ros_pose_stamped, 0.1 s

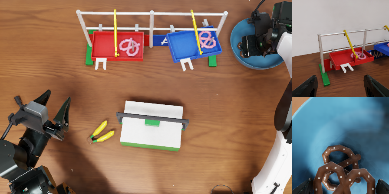R 513 -319 51, 41 6 -91, 15 -99 0, 66. L 256 255 239, 93 -36 -3, -36 -93 0, 51. Camera 28 32 901, 33 1 -94, 1 -100 -1
right_pose: {position: {x: 0.5129, y: -0.3195, z: 0.0511}, orientation: {x: -0.975, y: -0.073, z: -0.211, w: 0.017}}
right_gripper: {position: 0.0660}
left_pose: {position: {x: 0.2565, y: 0.2555, z: 0.2392}, orientation: {x: 0.707, y: -0.129, z: 0.684, w: 0.128}}
left_gripper: {position: 0.0512}

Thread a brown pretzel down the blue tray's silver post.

right_pose: {position: {x: 0.5201, y: -0.3136, z: 0.0300}, orientation: {x: -0.975, y: -0.081, z: -0.204, w: 0.024}}
right_gripper: {position: 0.0630}
left_pose: {position: {x: 0.2565, y: 0.2554, z: 0.2392}, orientation: {x: 0.707, y: -0.130, z: 0.684, w: 0.128}}
left_gripper: {position: 0.0514}
